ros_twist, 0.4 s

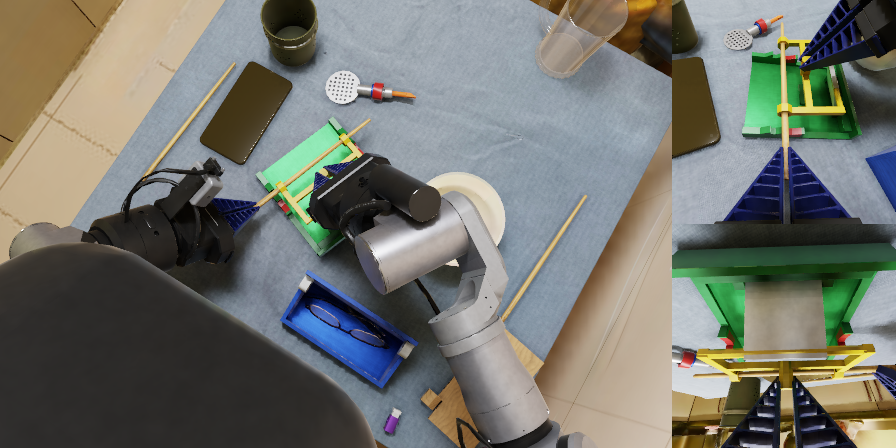R 341 70 74, 19 49 -85, -94 35 0, 13. L 248 135 58, 70 -37 -61, -34 -92 17, 7. Camera 167 -56 904, 14 9 -99, 52 -85 0

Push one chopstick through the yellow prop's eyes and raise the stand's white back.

right_twist: {linear: {x: 0.000, y: 0.000, z: 0.000}, angular: {x: 0.00, y: 0.00, z: 0.00}}
right_gripper: {position: 0.000}
left_twist: {linear: {x: 0.020, y: -0.006, z: 0.001}, angular: {x: 0.00, y: 0.00, z: -0.01}}
left_gripper: {position: 0.000}
